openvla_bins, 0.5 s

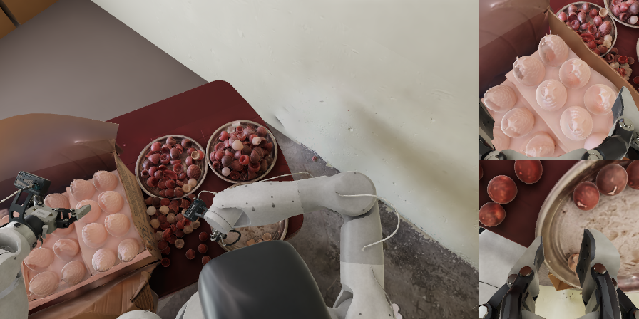R -54 234 1102, -9 41 91, 55 -74 38, 35. L -440 99 871, 24 -46 86, 95 28 -12, 126. Camera 1169, -1 -42 -91

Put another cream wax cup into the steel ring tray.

84 111 133 128 131 163 70 128 128 128 128 128 128 255
